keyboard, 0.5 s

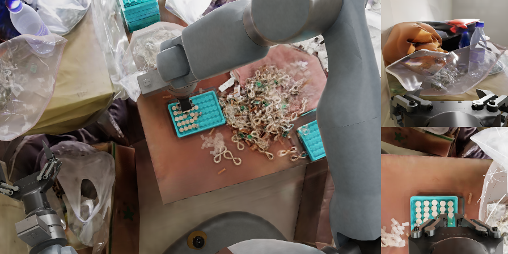R -23 1089 327, 0 100 1, -31 -1 95, 14. L -384 964 185, -42 28 86, 90 1 43, 103. Camera 1117, 0 97 24, 100 0 0

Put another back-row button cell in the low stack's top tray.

R> f1 x14
